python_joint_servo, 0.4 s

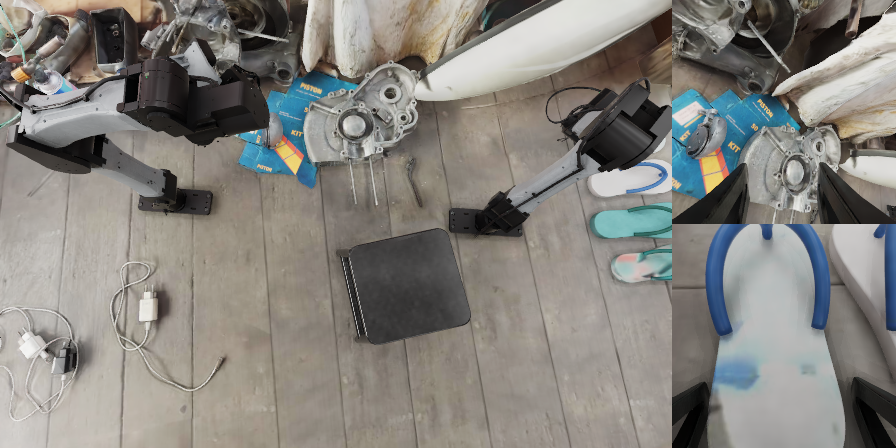R joints -39 109 44 17 33 30, 260 -761 14, 10 -78 -62, -99 -14 2, 97. L joints -84 86 102 -87 -50 -114, 161 170 334, 79 -12 -61, 34 -74 59, 46. Camera -204 -29 890, 19 1 -98, 7 -100 0
right.servo_j([-0.673, 1.897, 0.765, 0.292, 0.580, 0.521])
right.gripper.move(0.097)
left.servo_j([-1.459, 1.508, 1.774, -1.511, -0.880, -1.984])
left.gripper.move(0.046)

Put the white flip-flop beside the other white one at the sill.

right.servo_j([-0.647, 1.618, 0.688, 0.201, 0.581, 0.532])
right.gripper.move(0.098)
